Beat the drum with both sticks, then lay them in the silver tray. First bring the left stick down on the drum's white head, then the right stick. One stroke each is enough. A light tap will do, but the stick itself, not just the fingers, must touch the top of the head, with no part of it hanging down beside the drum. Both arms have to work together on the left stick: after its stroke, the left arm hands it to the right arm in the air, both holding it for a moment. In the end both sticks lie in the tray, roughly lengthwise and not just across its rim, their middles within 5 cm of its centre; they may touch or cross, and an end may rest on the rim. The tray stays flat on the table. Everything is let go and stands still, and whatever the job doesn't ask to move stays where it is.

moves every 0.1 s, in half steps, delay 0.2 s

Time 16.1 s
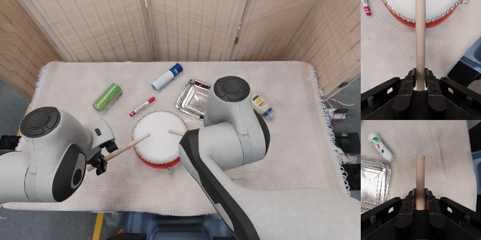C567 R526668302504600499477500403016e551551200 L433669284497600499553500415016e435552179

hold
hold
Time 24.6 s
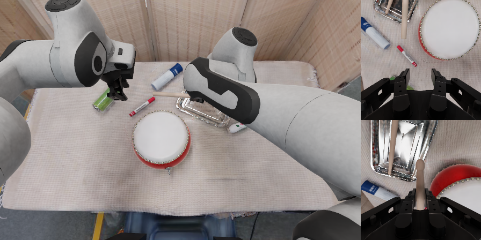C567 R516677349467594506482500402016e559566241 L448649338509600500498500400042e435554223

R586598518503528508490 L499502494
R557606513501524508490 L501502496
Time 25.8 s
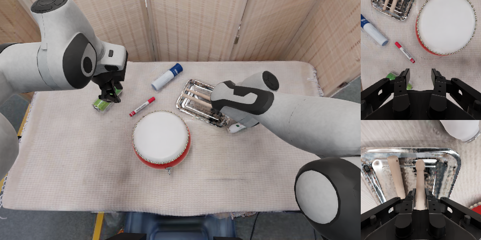C567 R536708353463591517457500410016e569578254 L446649337509600500498500400042e434554221

hold
hold
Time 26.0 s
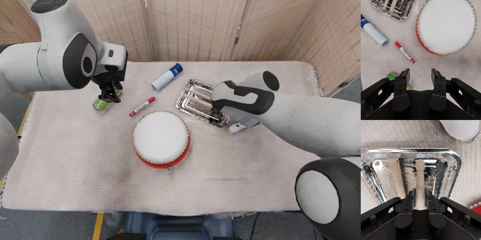C567 R536708353463591517457500410016e569578254 L446649337509600500498500400042e434554221

hold
R500510498
R500522498500502500490
R500518500500502500515
R500508502500502498515
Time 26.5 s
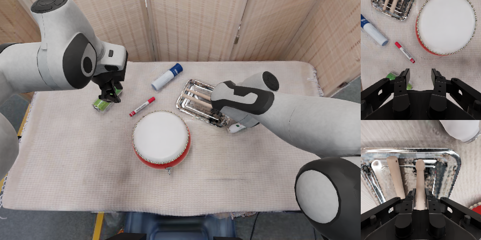C567 R536710352463591517456499410016e569579254 L446649337509600500498500400042e434554221

R500480502500500500515
R500464498500500498507
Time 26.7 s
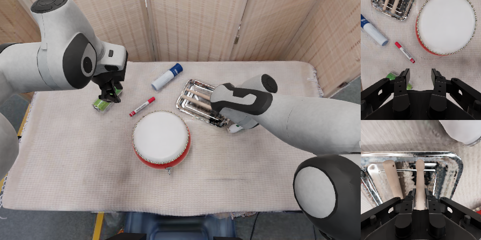C567 R536711353463591518456499410025e569580255 L446649337509600500498500400042e434554221

R502430489500500498537
R501406482500500498537
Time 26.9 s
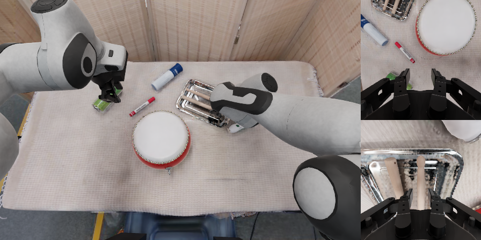C567 R536708353463591518456500410031e568578253 L446649337509600500498500400042e434554221

R502394463500500500533
R503396449498500500524
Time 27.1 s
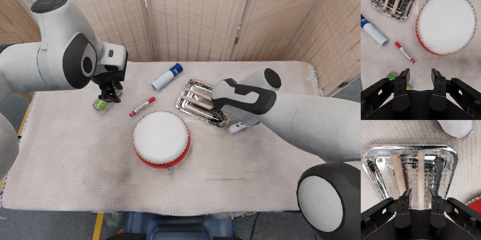C567 R536699352464591518456500410044e567573248 L446649337509600500498500400042e434554221

R504430455498500500516
R501456471500500500507
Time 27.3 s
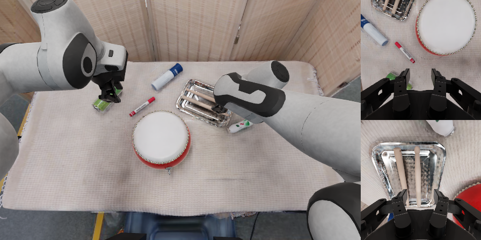C567 R536688347463591518456500410062e565566241 L446649337509600500498500400042e434554221

R500490490
R501502494
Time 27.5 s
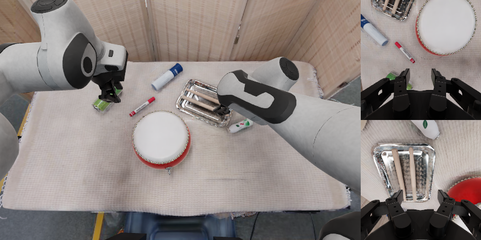C567 R536682345463591518456500410068e564562236 L446649337509600500498500400042e434554221

hold
hold
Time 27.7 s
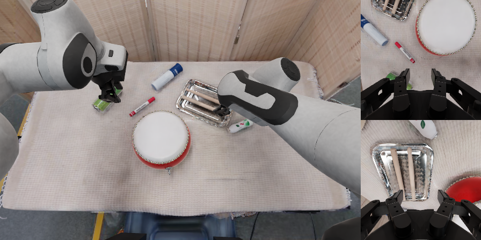C567 R536682344463591517456499410068e564562235 L446649337509600500498500400042e434554221

hold
hold
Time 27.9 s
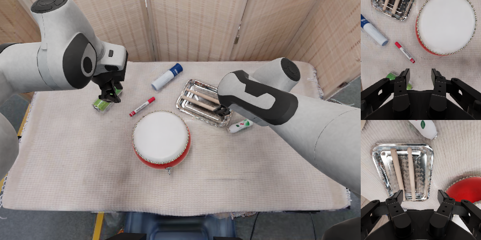C567 R536682344463591517457499410068e564562235 L446649337509600500498500400042e434554221

hold
hold
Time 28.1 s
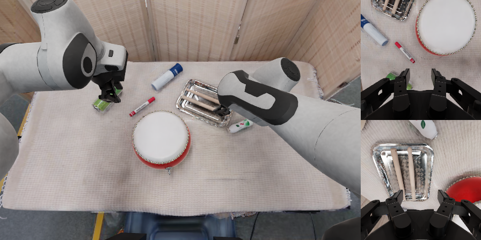C567 R536682344463591518456500410068e564562235 L446649337509600500498500400042e434554221

hold
hold
